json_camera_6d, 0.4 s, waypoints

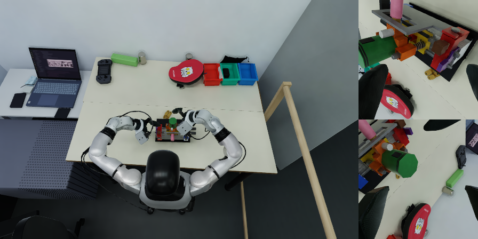R -3 -9 977, -62 2 79, -61 -65 -46, 81. L -135 49 1055, 65 20 73, -72 47 51, 81. Camera 1126, 2 -48 -88
{"right": {"position": [-0.003, -0.009, 0.977], "rotation": [-0.505, 0.758, -0.413, -0.605, -0.652, -0.457], "gripper": 0.081}, "left": {"position": [-0.135, 0.049, 1.055], "rotation": [0.240, 0.861, -0.448, -0.723, 0.467, 0.510], "gripper": 0.081}}

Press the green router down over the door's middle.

{"done": true}
